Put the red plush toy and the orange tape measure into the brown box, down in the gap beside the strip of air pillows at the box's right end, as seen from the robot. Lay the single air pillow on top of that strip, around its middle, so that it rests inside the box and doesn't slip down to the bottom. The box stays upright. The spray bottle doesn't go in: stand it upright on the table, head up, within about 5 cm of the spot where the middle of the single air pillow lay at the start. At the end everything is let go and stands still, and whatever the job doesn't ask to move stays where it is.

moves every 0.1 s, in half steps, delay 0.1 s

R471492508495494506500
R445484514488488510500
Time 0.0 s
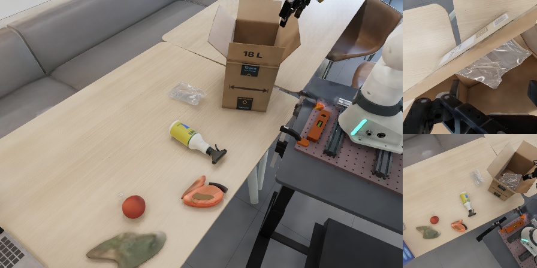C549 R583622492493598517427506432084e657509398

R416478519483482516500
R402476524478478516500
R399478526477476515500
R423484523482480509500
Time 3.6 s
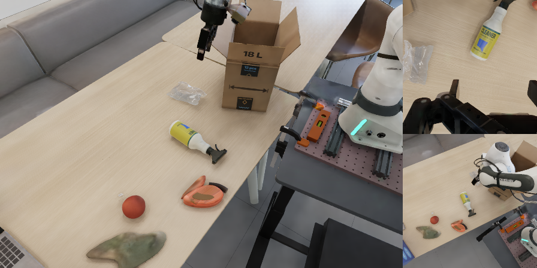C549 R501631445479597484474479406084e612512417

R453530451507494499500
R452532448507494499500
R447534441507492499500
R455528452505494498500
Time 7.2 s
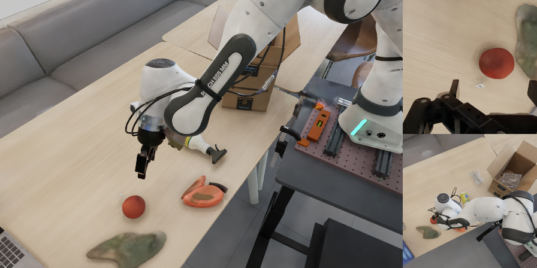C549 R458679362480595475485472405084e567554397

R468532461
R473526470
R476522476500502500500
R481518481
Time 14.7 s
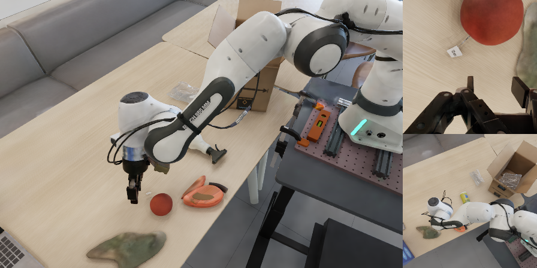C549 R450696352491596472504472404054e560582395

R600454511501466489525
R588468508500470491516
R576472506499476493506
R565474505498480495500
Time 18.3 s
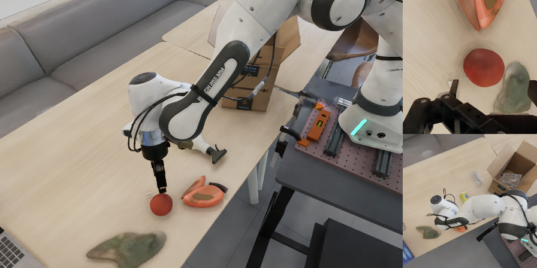C549 R470686356506596473527473408084e564561400

R497560485
R495574479
R495570479
R494562481
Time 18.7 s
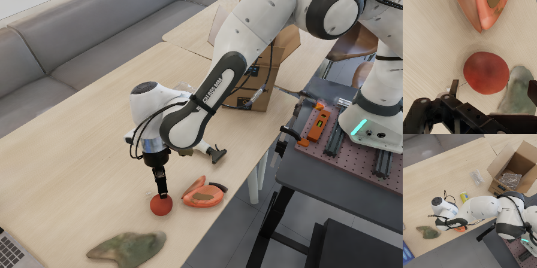C549 R470694354506596473527472408084e563566400

R492552485
R491544486
R491528491
R493526492
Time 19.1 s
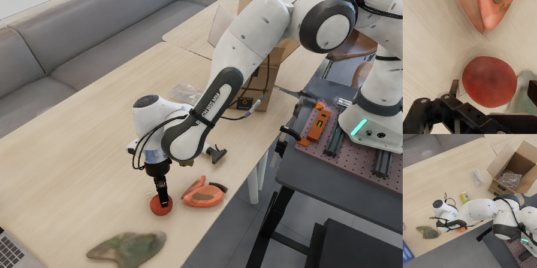C549 R471702352506596472526471408084e561573398

R495524493
R497524494
R496520495
R497520496
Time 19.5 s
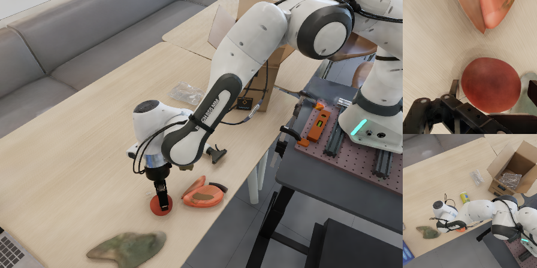C549 R470705350506596472526471408084e561576397

R497520496
R497520496
R497522496
R497518496
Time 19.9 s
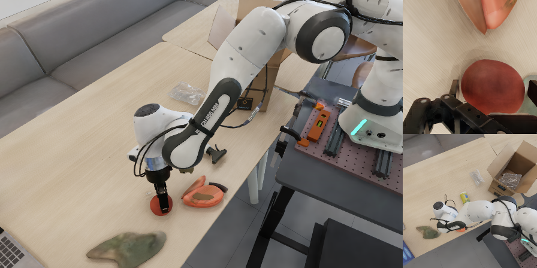C549 R471708350506596472526471408084e560578397

R496512498
R496506500
R496504500
R496502503
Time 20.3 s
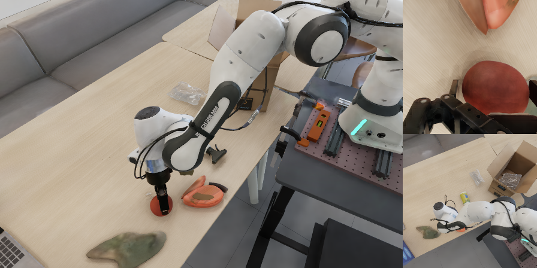C549 R470710349506596472526471408084e560580397

hold
R500502504
R500502504502500501460
R500502504502500501460
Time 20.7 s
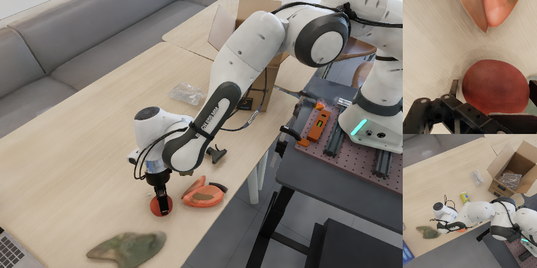C549 R470710349506596472527472408082e560580396

R501502503502500501460
R503502504502500501460
R503504504501500498460
R503504504500500500460
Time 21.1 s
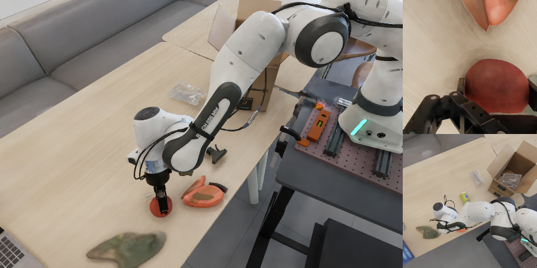C549 R470709349505596473527472408070e560580396

R503502504
R504502502
R504502502
R504502502
R504502502
R504502502
R504502502
R504502502
R504500502
R504500502
R504500502
R504500502
R504478502
R503458504
R507432513
R508408520501502498490
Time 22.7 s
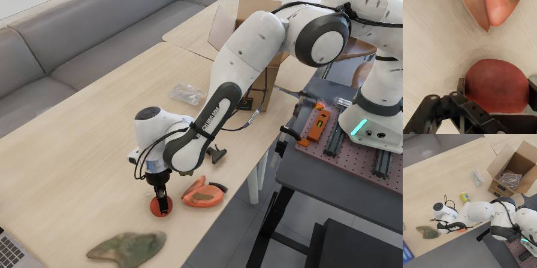C549 R470709350505596473527472408070e560578397

R515384546501506498490
R522368570501510498490
R534362594501514498490
R545362609499516497490
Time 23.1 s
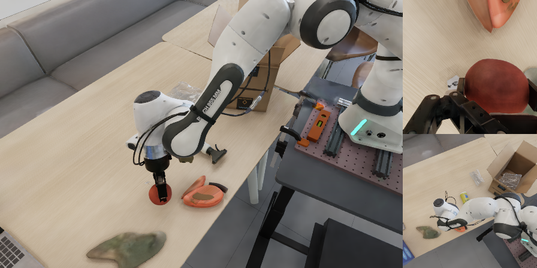C549 R470698357504596474525474407070e562568401

R550364612498518499490
R552366608498518499490
R553368602496518500490
R551368596496518500490
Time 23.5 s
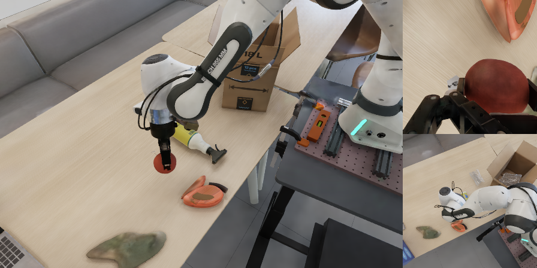C549 R474683377502597476516476404070e568551409

R552368595495516502490
R550368596495516502490
R551370596496514500490
R551370596496514500490
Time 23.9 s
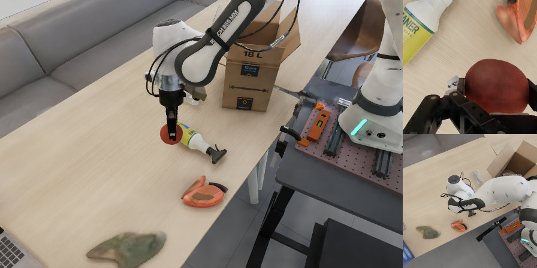C549 R479668396499597477506477403070e577537416

R550372598496512500490
R551374596495512502490
R550378598504516502490
R550380598512520504490
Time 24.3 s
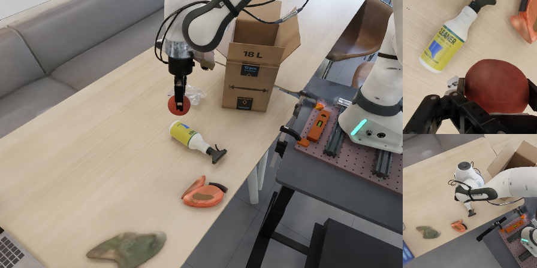C549 R485654415497598478498478402070e588527420

R550382598519524503490
R552384599523528503490
R550396587524526501490
R545408575521522499490
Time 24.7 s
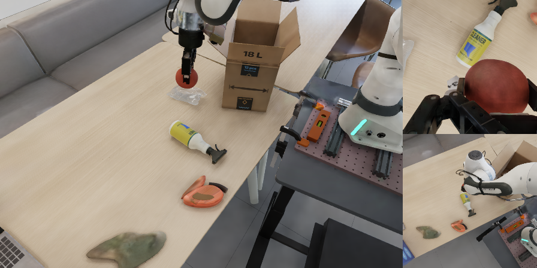C549 R491640434493599489486488402070e598519420

R540418566519520498490
R528436542513516500490
R527438543513516500490
R528440551514516498490
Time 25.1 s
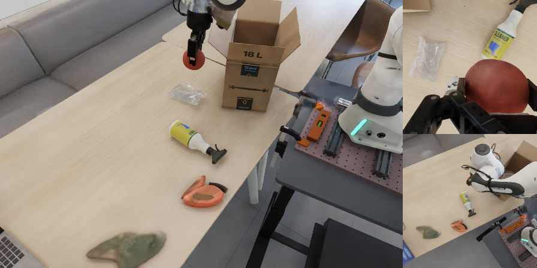C549 R496632446492600499476498403070e606515419

R533434562517518498490
R527440548514514498490
R528442551514516498490
R532444555514516498490
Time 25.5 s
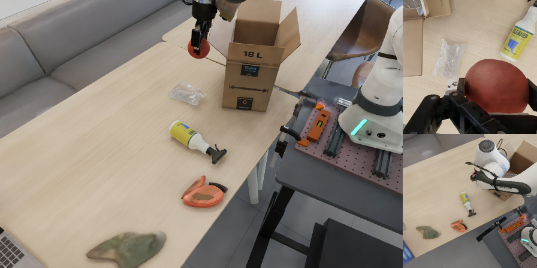C549 R500627456493599508468506405070e610513419

R538444565517518498490
R532450551513516498490
R534452551513516498490
R537454555513516498490
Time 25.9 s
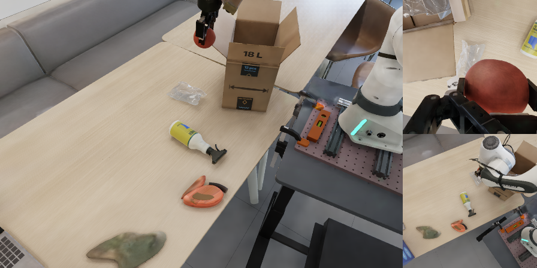C549 R505623466496599516461513409070e613512419

R542454567513518498490
R534458551510514498490
R538460553507514499490
R540464557504514500490
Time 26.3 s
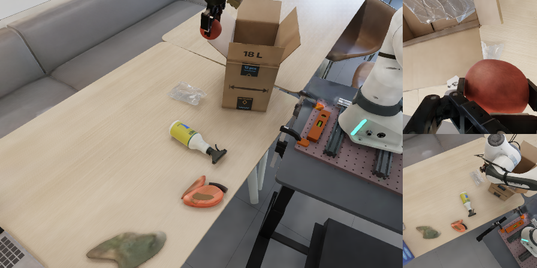C549 R511621476498598522454519413070e615512420

R547464565504516500490
R539466552503512499490
R539470552503512499490
R540474552503512499490
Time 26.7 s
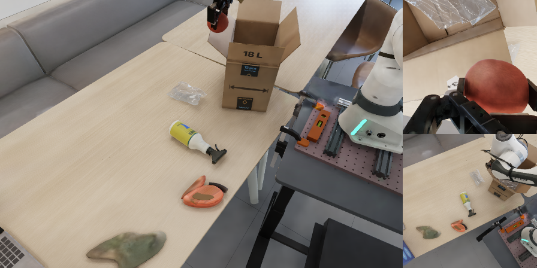C549 R518620487501597523448520417070e617511421

R547478561503514499490
R538476549503510499490
R539480552504510500490
R539482554504510500490
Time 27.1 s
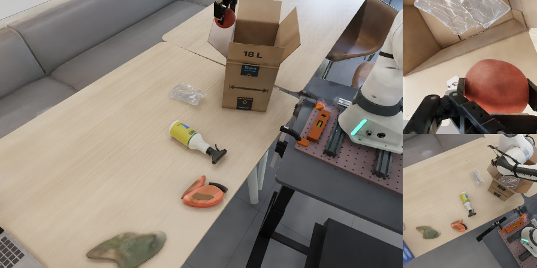C549 R525620496503597524442521421070e618511423

R545486561504512500490
R532486551504510502490
R531488554504510502490
R530490559505512503490
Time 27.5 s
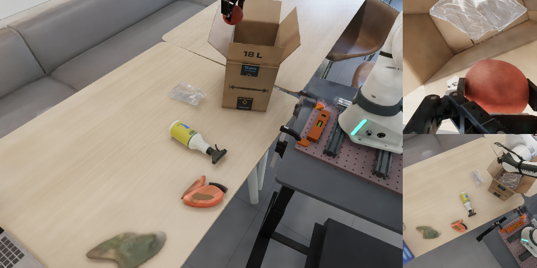C549 R534621505507597525437523426070e619511424

R535494568505512503490
R524494558505510503490
R525496560504510502490
R527498566504510502490
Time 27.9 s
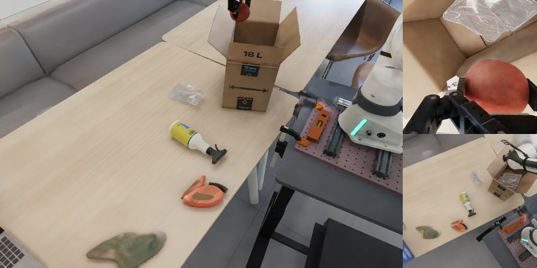C549 R541623513508596525432524430070e620511426

R531498575504512500490
R521494565504510500490
R518494566504508500490
R513492565506508501490
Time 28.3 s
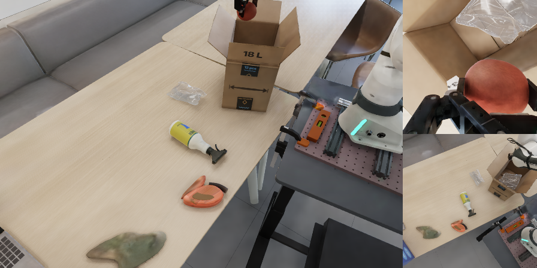C549 R549625522511596525428525435070e619512428

R511490566506508501490
R508490563504506500490
R503488556504504500490
R495486549504502500490
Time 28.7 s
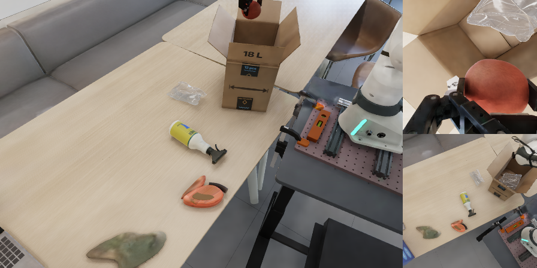C549 R555627529512596525424525440070e618513431

R491484543504502500490
R489482539
R488482536
R487482534504500502490
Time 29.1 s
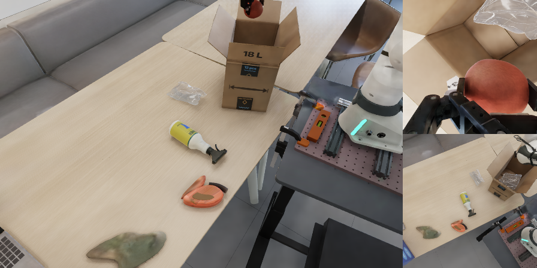C549 R557628532513596525423526442070e617514432

R489484535
R487484534
R483482529
R479480523
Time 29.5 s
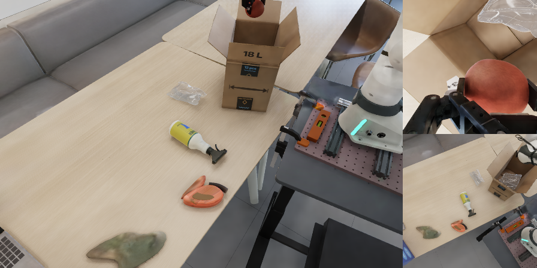C549 R559628535514596526422526443070e617514433

R476480519
R476480519
R476480519
R478482516
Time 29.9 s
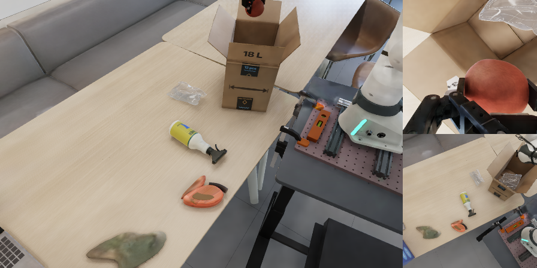C549 R559627536513596526422527443070e617514433

R485490508
R491496500
R497502494
R499502493
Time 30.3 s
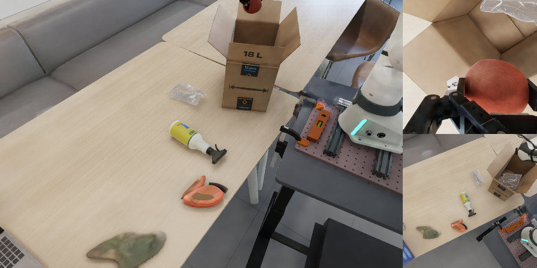C549 R556625538512595528423527442070e616515434

R502502492
R503500495
R504498497
hold
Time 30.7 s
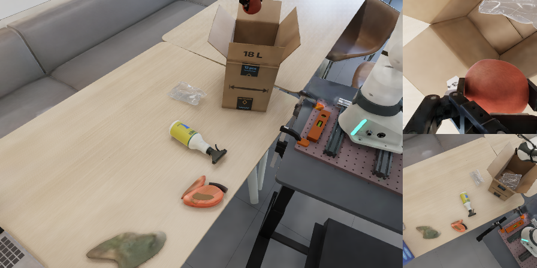C549 R556626538513595527423527442070e616515434

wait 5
R502518501500502500490
R503538504
R503562506
R502582510
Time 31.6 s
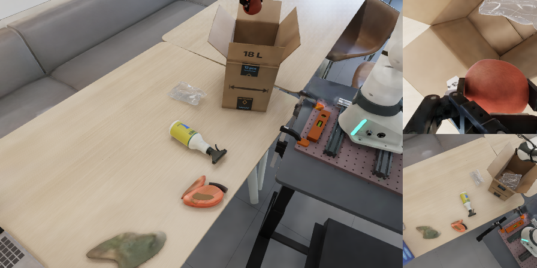C549 R557627538513596526423527442070e615515435

R499598511
R497604510
R496606507
R495606504
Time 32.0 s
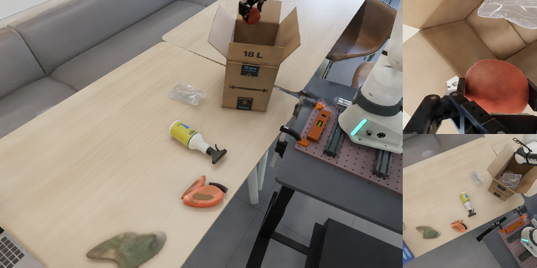C549 R558640539514596526424527441070e610519439

R495606504504504502490
R494604503505504503490
R494604503504504505490
R495604504504504505490
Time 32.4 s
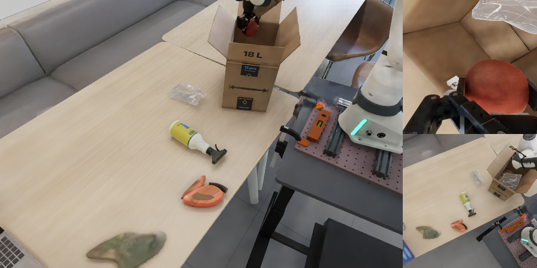C549 R558654539514596525424527441070e604524444

R497604505504504505490
R495604504505504503490
R495594506504504502490
R491584509
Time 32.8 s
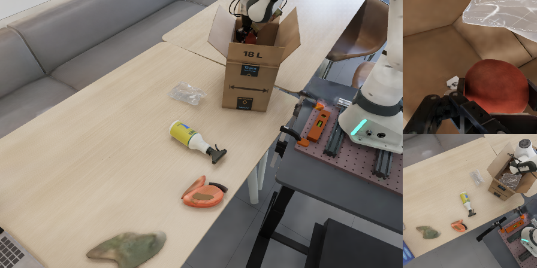C549 R558669538514596525423527442070e599530448

R491570513505502503490
R490562515504502505490
R490560515504502505490
R491558513504504505490
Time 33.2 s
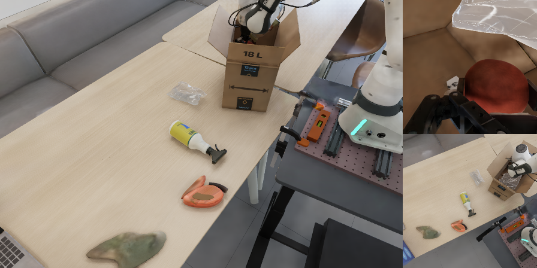C549 R558679538515596525424527441070e594536452

R491558513504504505490
R492560512504504505490
R490562511504502505490
R492562512504502505490
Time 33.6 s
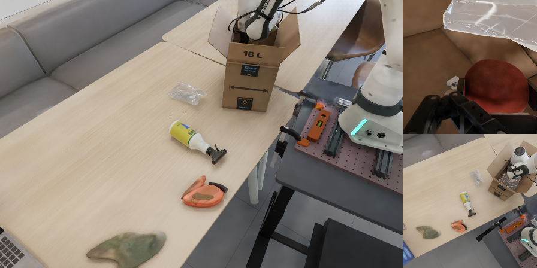C549 R558686539515596525424527442070e592541455

R492558512504502505490
R492552512504504505490
R491546509504504505490
R489532508503504504490
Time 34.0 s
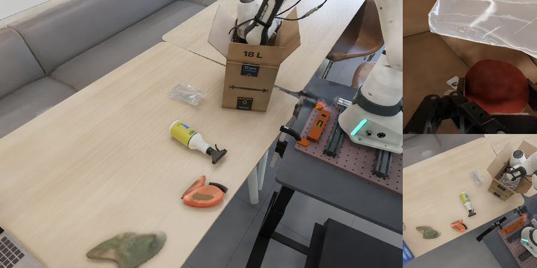C549 R559693540515596526424527442070e589546457

R490528506
R492524507
R495526506
R495528506
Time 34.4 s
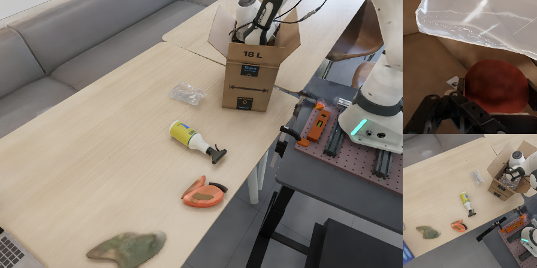C549 R558696540515596525423527442070e588549458

R493530505504502505490
R493526505504502505490
R493520505504502505490
R494514503504502505490
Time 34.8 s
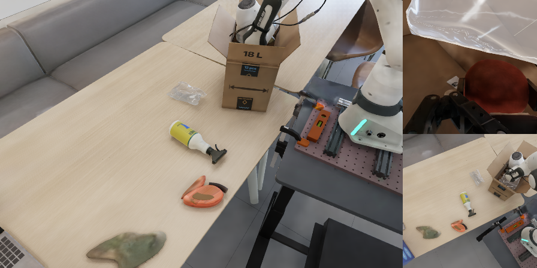C549 R558699540515596525423527442070e588551459

R494510503504502505490
R494508503504502505490
R496508503
R499506502
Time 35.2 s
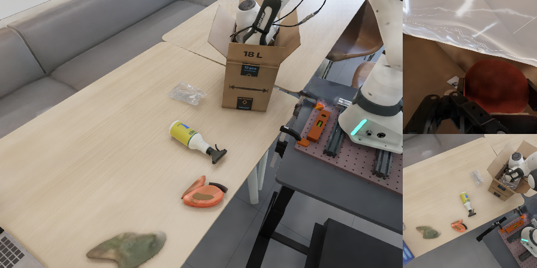C549 R557700541513596526423527442070e587552459

R501502503501500498514
R503500504501500498514
R501496503501500498514
R504496502501500498508
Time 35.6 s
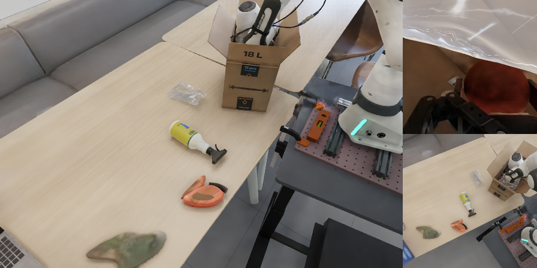C549 R557701541513596527422526443080e587553460

R504498502
hold
hold
hold
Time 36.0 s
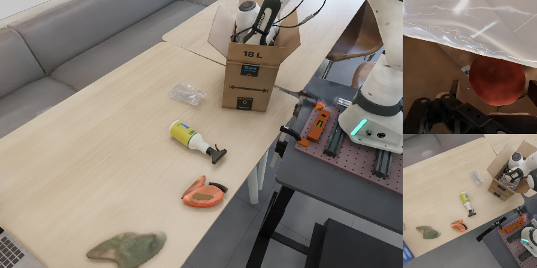C549 R557700541513595527422526443084e587553460

hold
hold
hold
hold
hold
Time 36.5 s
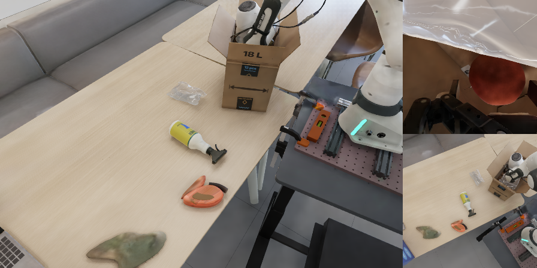C549 R557700541513595527422527443084e587553459

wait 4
R508474488
R517450480
R516418477
R515390472
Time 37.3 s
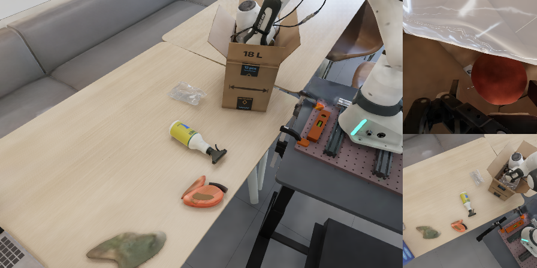C549 R558699542514595528423528443084e587551458

R511370470
R510364467
R511364465
R514368464
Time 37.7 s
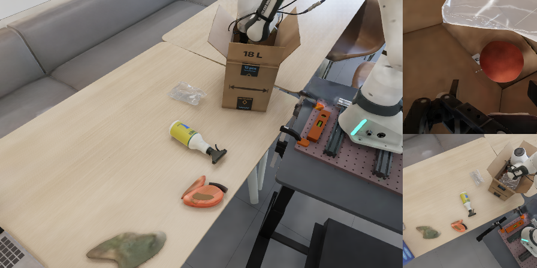C549 R558683541514595529422528445084e592541453

R514372464495496502500
R516376465496494500500
R515376467496494500500
R513376466496494500500
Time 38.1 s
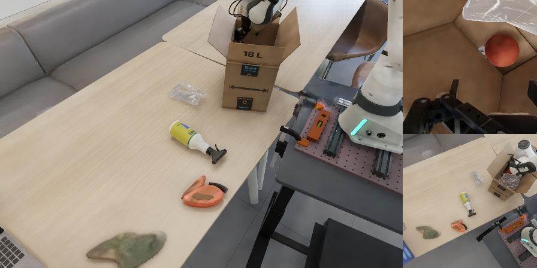C549 R558665540515595528421528446084e599530447

R510378467496494503500
R509378466496494503500
R500384457496490503500
R490388450495488502500
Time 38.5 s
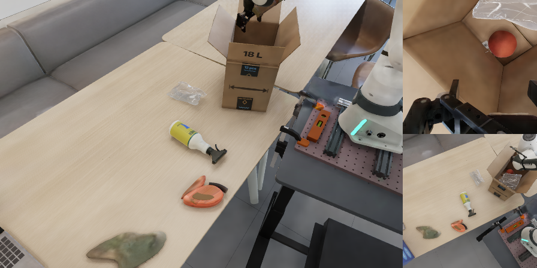C549 R558648539515595528421528446084e606521441

R473408434493474501500
R458426424491462500500
R462452431491462500500
R457468426490458497500
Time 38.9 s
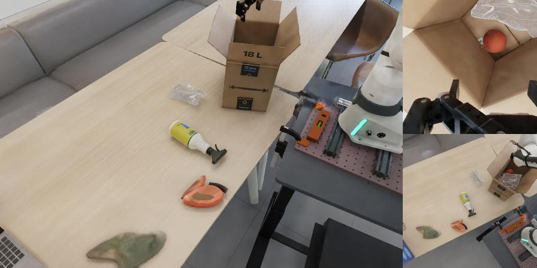C549 R553634532513595528426528438084e612516435

R452476423490454497500
R458480433489460499500
R452478428489458499500
R447476423488456498500
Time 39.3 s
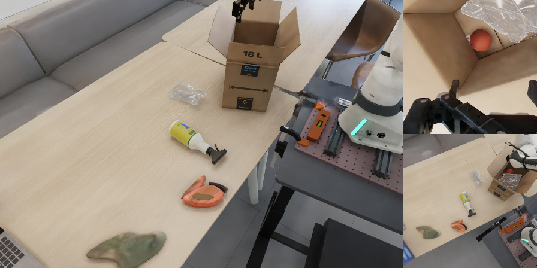C549 R546631524511596527440528425084e614515431

R455478431489460499500
R448476426489458499500
R443476423488456498500
R451478430487460500500
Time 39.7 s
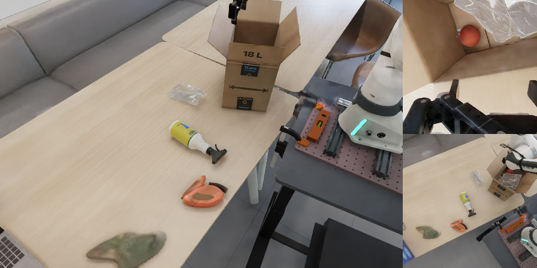C549 R538629516509596527456528415084e614514429

R446476427487458500500
R441474427488456498500
R450476436489462499500
R445478429490460497500
